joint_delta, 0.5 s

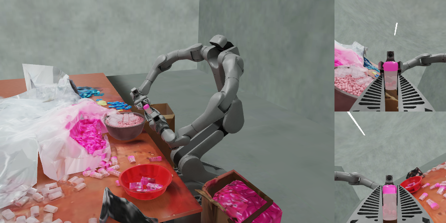R joints 2 -54 -120 -77 108 22 73, 490 -30 259, 8 99 10, 88 -2 -47, 39. L joints 18 50 99 -73 -102 -22 -71, 475 -16 230, 9 -97 21, -88 2 48, 33. Camera 983 1678 869, -33 -88 -34, -94 35 0

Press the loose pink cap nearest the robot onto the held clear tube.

R491499499504496506503489 L502499498502499498500490
